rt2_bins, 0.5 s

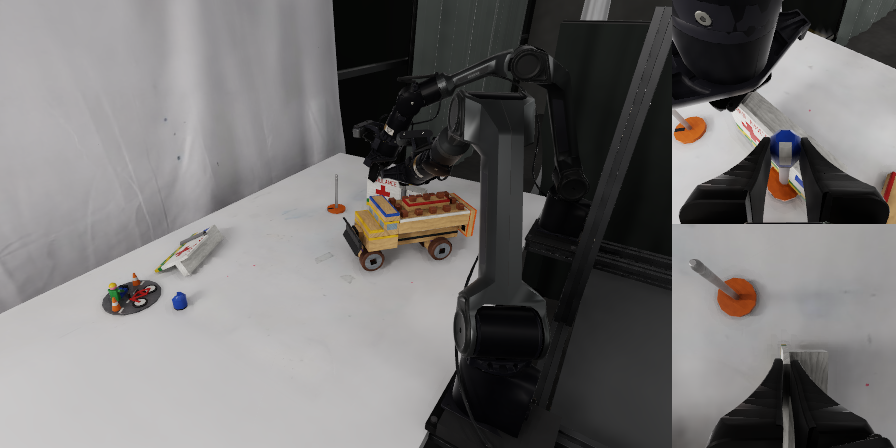R 446 -190 100, 38 1 -93, -3 -100 -2, 5. L 346 -177 120, 58 -61 -53, -72 -69 0, 23. Camera -47 715 497, 50 -73 -47, -83 -56 0

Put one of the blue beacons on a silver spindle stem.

0 128 128 128 127 128 129 255 123 131 102 135 138 128 255
